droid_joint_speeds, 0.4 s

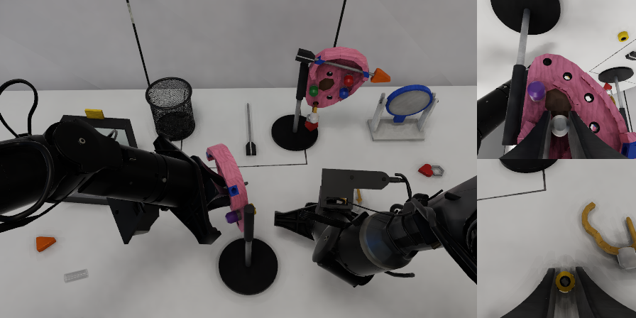R joints 42 119 -44 68 -32 -27, 364 -138 14, 69 -6 -72, -10 -99 -1, 16. L joints -29 92 -54 -55 28 -101, 304 26 167, 30 -64 -71, 91 42 0, 15. Camera 2 0 623, 62 0 -78, -1 -100 -1

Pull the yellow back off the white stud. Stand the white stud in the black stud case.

[0.00, 0.02, 0.00, -0.03, -0.01, 0.03, 1.00, 0.00, 0.00, 0.00, 0.00, 0.00, 0.00, 1.00]
